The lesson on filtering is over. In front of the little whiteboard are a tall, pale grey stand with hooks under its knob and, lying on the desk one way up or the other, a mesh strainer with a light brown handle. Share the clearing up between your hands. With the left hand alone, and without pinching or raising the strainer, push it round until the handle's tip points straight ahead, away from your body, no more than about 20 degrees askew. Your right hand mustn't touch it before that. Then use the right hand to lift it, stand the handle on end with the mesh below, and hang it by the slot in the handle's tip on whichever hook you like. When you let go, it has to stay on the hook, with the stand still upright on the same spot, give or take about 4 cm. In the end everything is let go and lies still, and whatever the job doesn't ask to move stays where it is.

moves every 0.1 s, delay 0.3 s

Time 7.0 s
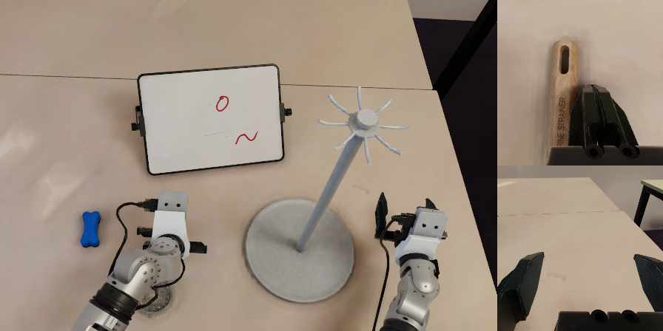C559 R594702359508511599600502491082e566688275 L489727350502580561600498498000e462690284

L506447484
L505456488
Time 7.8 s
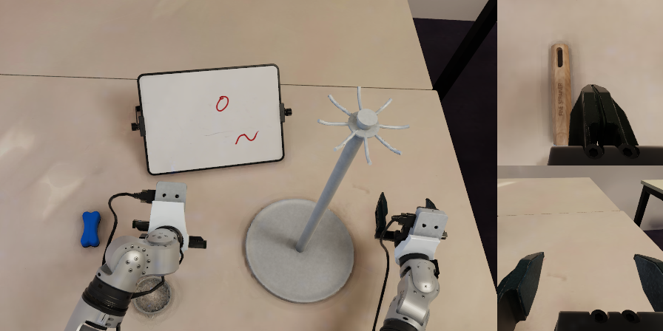C559 R594702359508511599600502491082e566688275 L488715347501582557600500498000e462688286

L500497501
L500498501
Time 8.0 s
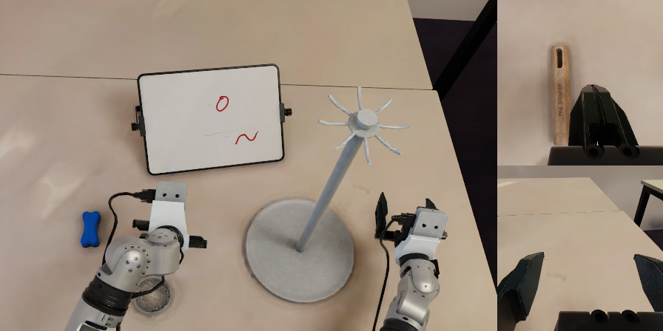C559 R594702359508511599600502491082e566688275 L489714347501582558600500498000e462688286

hold
hold
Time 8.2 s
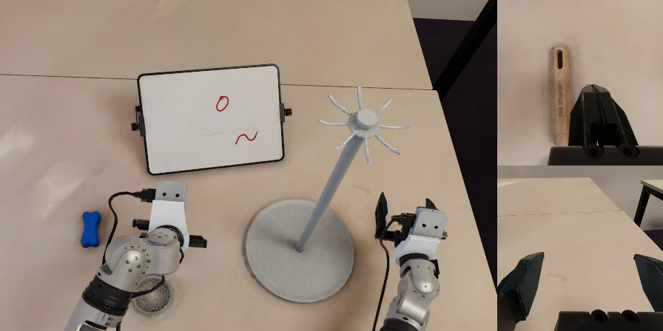C559 R594702359508511599600502491082e566688275 L489714347501581558600500498000e462688286

hold
hold
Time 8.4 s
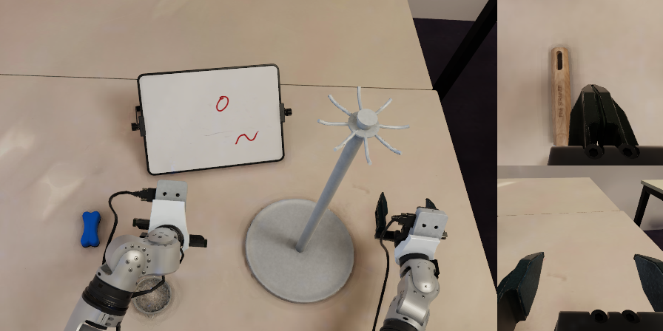C559 R594702359508511599600502491082e566688275 L489713347501581559600500498000e462688286

R491502489497496500500 L486494500500500500514
R483505477494493499500 L472488499501501500507
R475501471493490499500 L465482498
R479494483497492500500 L479488497
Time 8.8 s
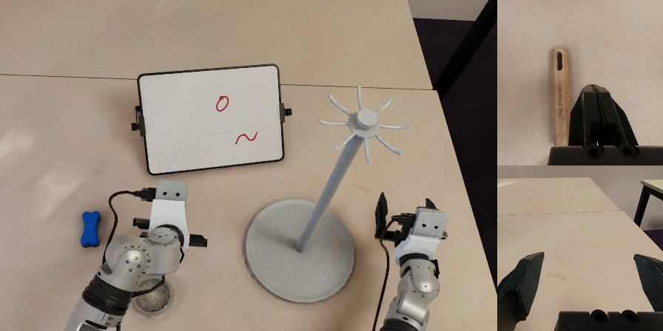C559 R594703358508512599600502492082e566689274 L488713347501581559600500498002e461688286

R479495483497492501500 L478495496503503498519
R479499478495492501500 L470498497506504498519
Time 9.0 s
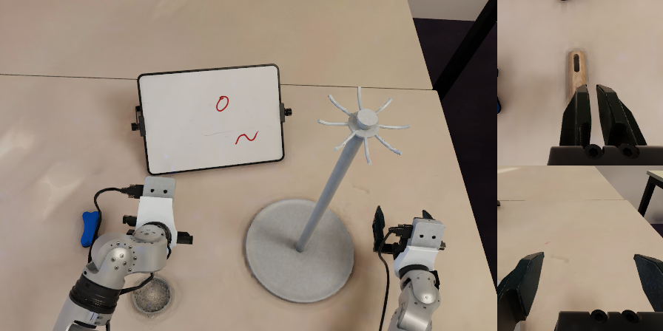C559 R591706353504517598600500496082e567692268 L482710348500580560600501498007e458687286

R476502471493490500500 L460497498509504498511
R483498479495493500500 L474496499507504498500
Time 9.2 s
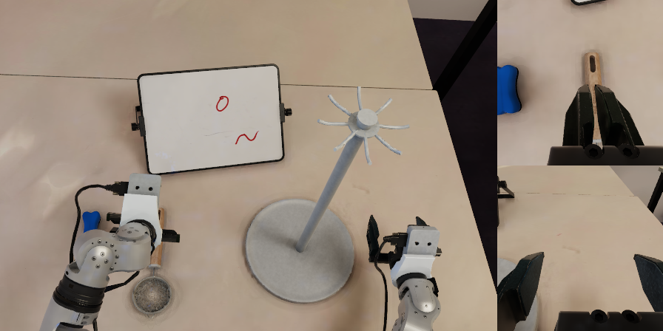C559 R588705349499520598600499501082e568695263 L478708347501580560600501497009e454686285

R483497480496493500500 L474496499507503498520
R482499477494492500500 L469496499508503498520
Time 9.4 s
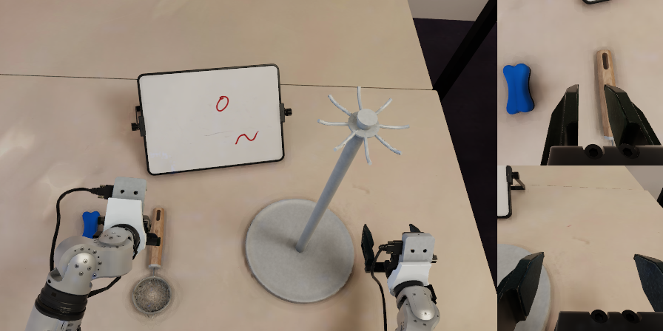C559 R584707344494524597600499506082e569696259 L471708346503578563600500495023e449687282

R478501473493491500500 L458497499509503499511
R485499481495494500500 L472496501507503498500
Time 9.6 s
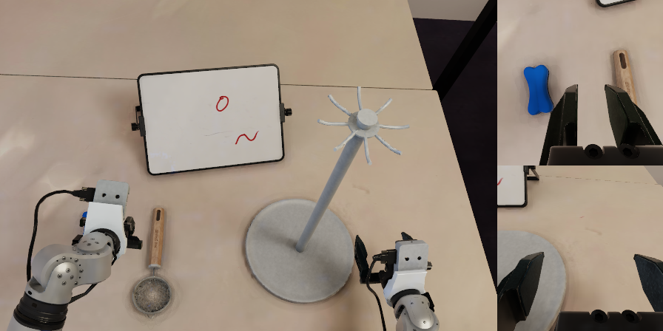C559 R581707341490527596599499511082e569696255 L467708346504576565600501493023e445687279

R482499484495494499495 L471495501508502498520
R479500484493494499495 L467495500508503497520
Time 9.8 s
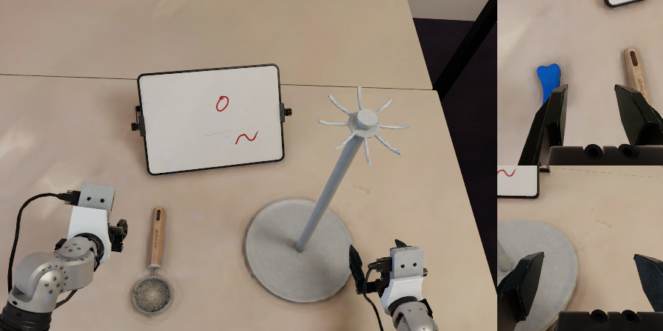C559 R577708336484532593599499517082e570696251 L460708345507573568600499490042e439686275

R474503481491493498500 L455495500510502499511
R480503485493495499500 L468494502508502498500
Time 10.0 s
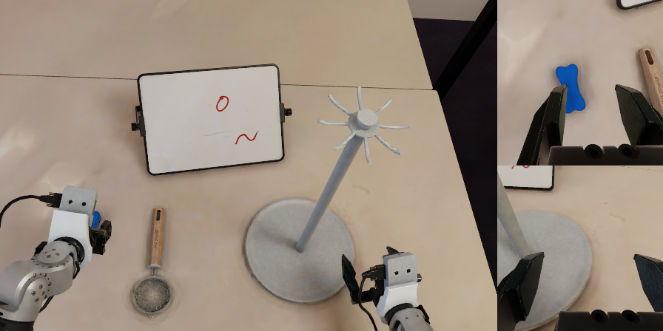C559 R573708333480535591598499522081e571696248 L455708344510570571599499488047e435684271

R478503489492496498489 L466494501508501499521
R474503491490496497489 L462494500509502499521
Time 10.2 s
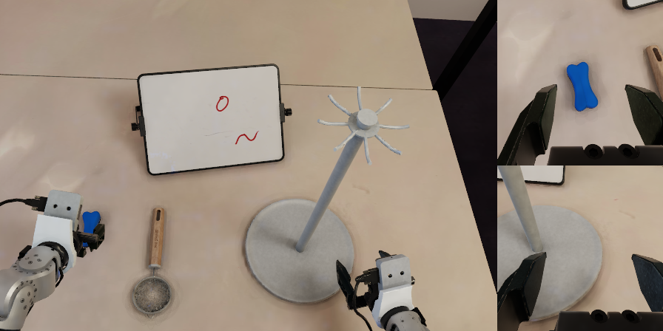C559 R570708331477538590597499525078e571695247 L451708344511568572599498486060e432684268

R468504490488494496494 L452495499510502499511
R477505491491496497500 L464494501508501499500
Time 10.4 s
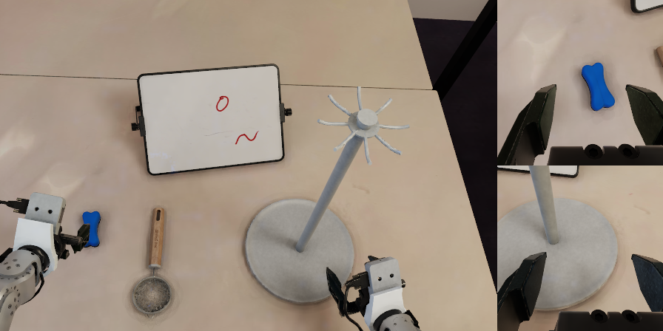C559 R565708328474543586595499530075e572695246 L444707343514564576599497483066e429682264

R475506492490496497489 L477494501505499500500
R470506494489496497489 L489496500
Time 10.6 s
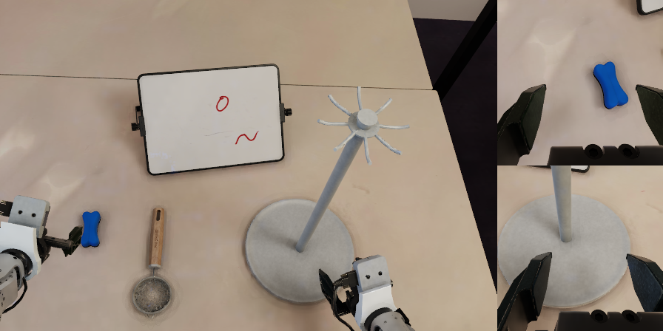C559 R559708327472548583594499533067e572695247 L438707343517560578598497481080e428681261

R463507493487494496494 L491497499
R463510493486495496490 L491498499
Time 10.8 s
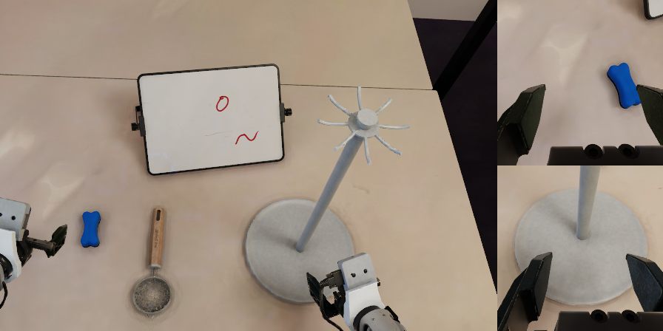C559 R554708325470553579593498536064e572694250 L433706343518556581598497480081e427680260

R463511495486496496490 L492498499
R464512496486497496494 L492498499
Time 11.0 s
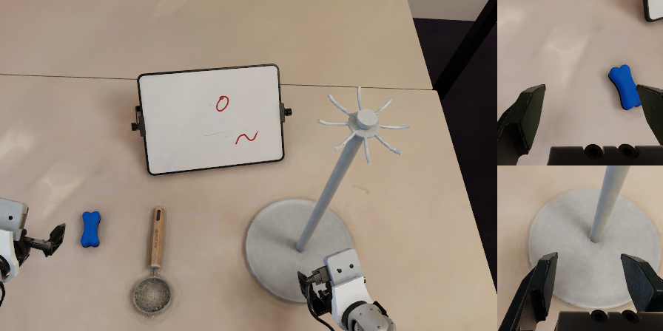C559 R548708325468557576592498540057e571695254 L433706343519556581598497480081e427680260

R463514498488501497500 L494499499
R460514499490505500500 L496499500
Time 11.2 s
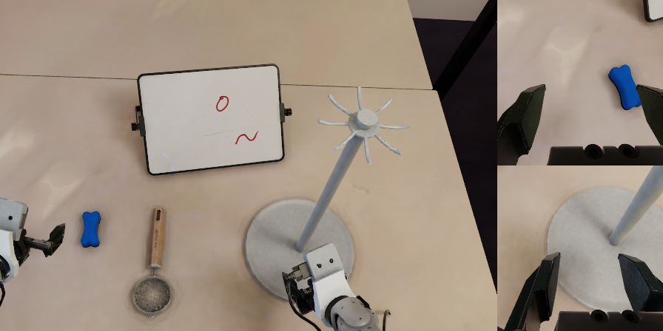C559 R541708325467562571590498543050e568695261 L433706343518555581598497480081e427680260

R460511502493508501500 L497500500
R463510505494509500500
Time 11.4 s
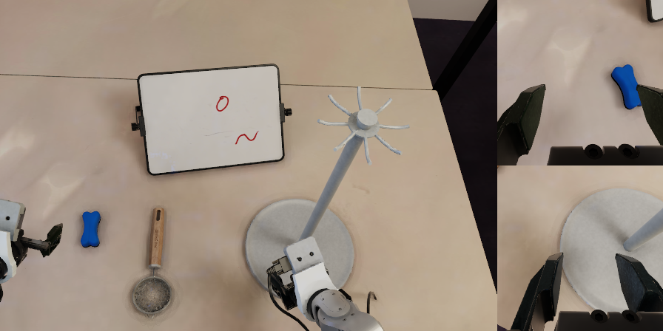C559 R535709326470567568590497543047e564695267 L432706343517555581598498481081e427680260

R464509509495510499500e476498516
R464509511495510499500e480494516
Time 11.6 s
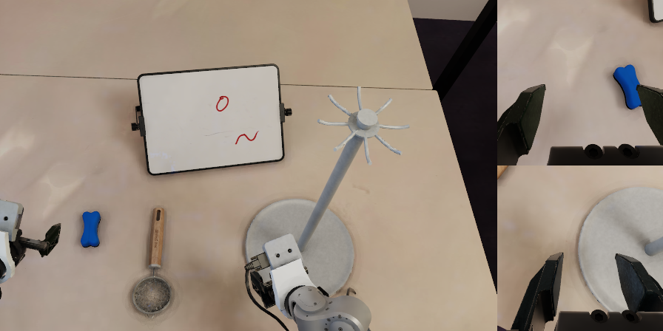C559 R529710326471569566591498542047e560696271 L431706343517555582598498481081e427680259

R463510511495510499500
R461510511495511500500
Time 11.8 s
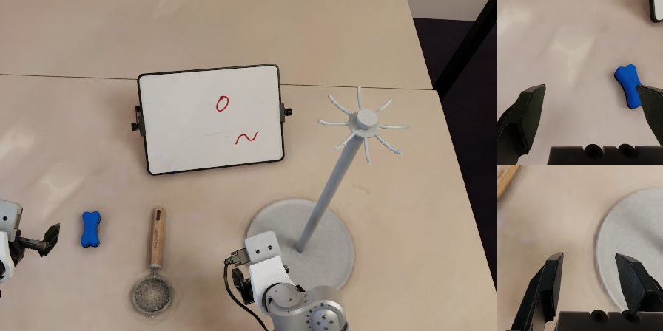C559 R522711327474571566593499537047e553697273 L431706343517555582598498481081e427680259

R464510512496511499500
R465509513496511498500
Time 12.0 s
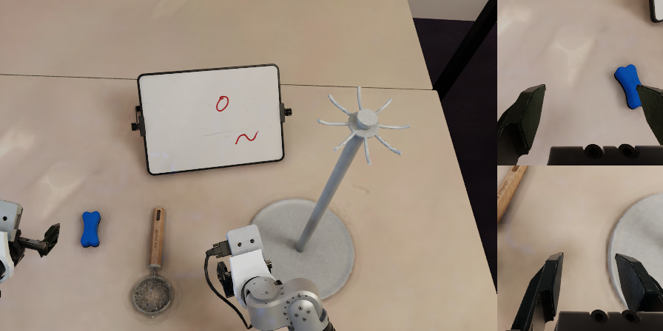C559 R514712329480573566595499530047e548696277 L431706343517555582598498481081e427680259

R466509513497511498500
R467509512497511498500
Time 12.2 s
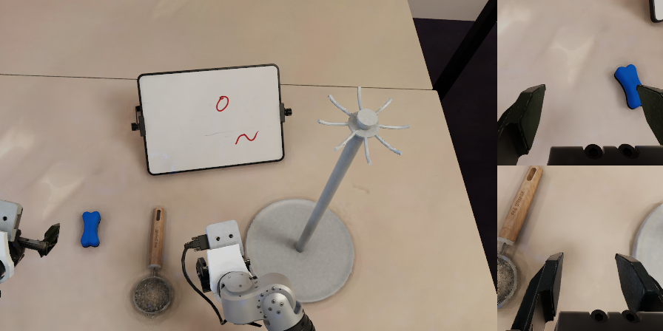C559 R506713331483574565597501525047e542695279 L431706343517555582598498481081e427680259

R479508508498508498500
R482507507498506498500
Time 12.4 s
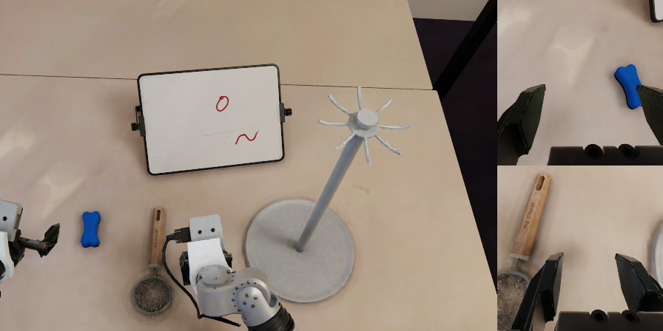C559 R500714333487575565598500519047e536693281 L431706343517555582598498481081e427680259

R482505506498505499500
R480504505498505500500
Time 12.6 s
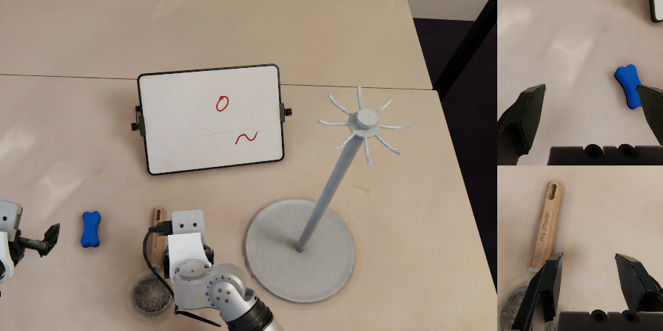C559 R494715335492576564599500513047e530691282 L431706343517555582598498481081e427680259

R485504504499504499500
R488503503499503499500
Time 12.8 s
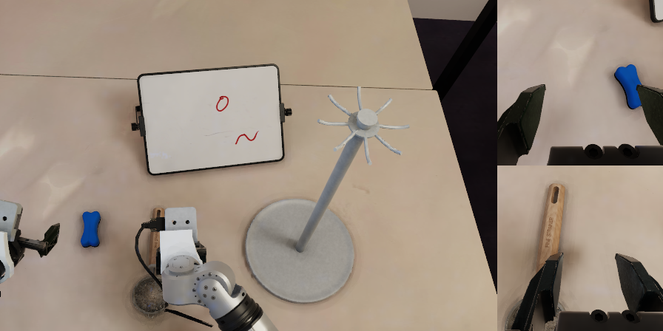C559 R491716336495577564600499509047e527689283 L431706343517555582598498481081e427680259

R489502503
R489502502499502500500
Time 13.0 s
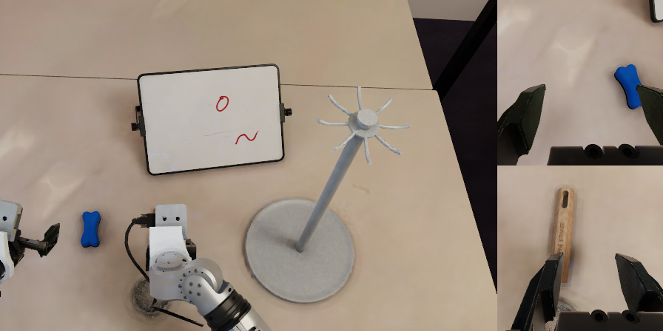C559 R488717337497578563600499506047e524686284 L431706343517555582598498481081e427680259

R490502501
R490501501500502500500
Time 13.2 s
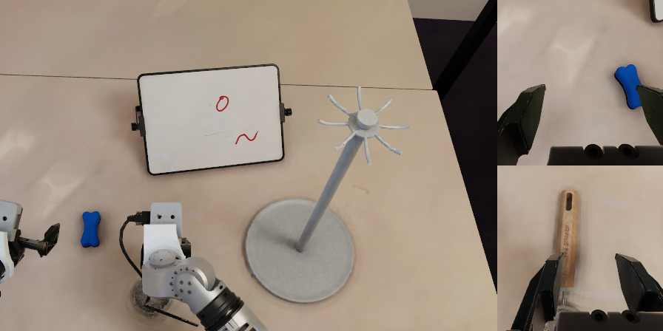C559 R487717338498578563600498505047e522685284 L431706343517555582598498481081e427680259

R490501501
R492500500
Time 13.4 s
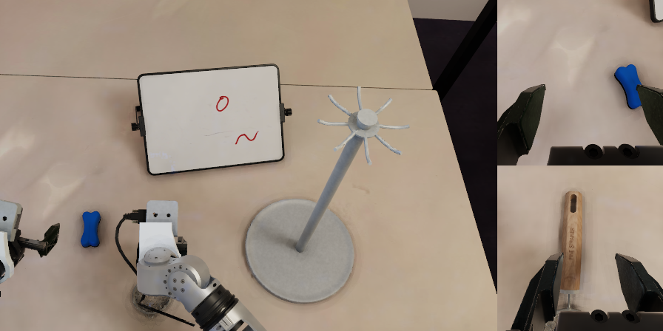C559 R485718339499578562600498503047e520683285 L431706343517555582598498481081e427680259

R496500499
R496499499
